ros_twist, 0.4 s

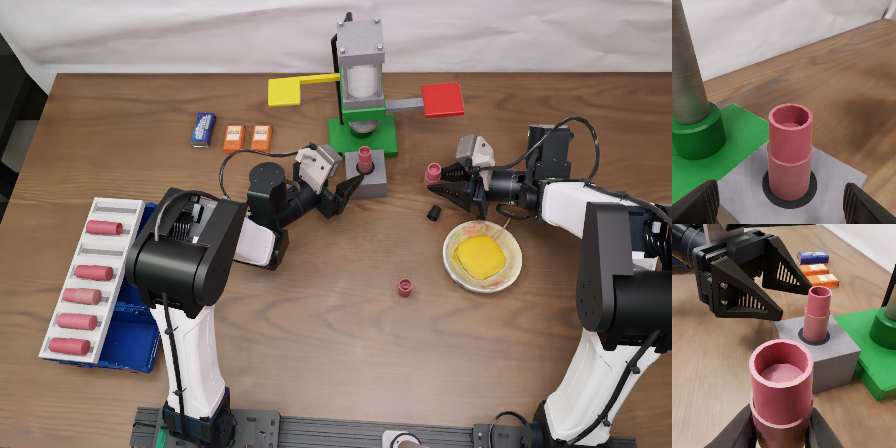R 418 -96 119, 24 93 -29, 97 -25 1, 25. L 457 62 94, 69 -70 -20, -71 -70 0, 58. Camera -6 -4 856, 41 10 -90, 6 -100 -8

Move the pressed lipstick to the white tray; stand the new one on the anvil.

right_twist: {linear: {x: 0.000, y: 0.000, z: 0.000}, angular: {x: 0.00, y: 0.00, z: 0.00}}
right_gripper: {position: 0.019}
left_twist: {linear: {x: 0.033, y: -0.031, z: -0.024}, angular: {x: 0.00, y: 0.01, z: 0.00}}
left_gripper: {position: 0.058}
